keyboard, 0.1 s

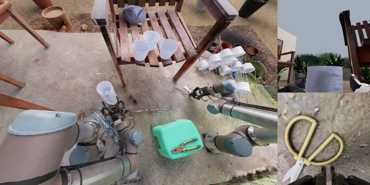R 531 809 307, -36 93 10, -26 0 -96, 11. L -182 581 191, -40 -31 86, 91 2 42, 88. Camera 844, 2 93 38, 100 -3 0

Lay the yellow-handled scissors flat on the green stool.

R> d5 r2 w1 e3 z15
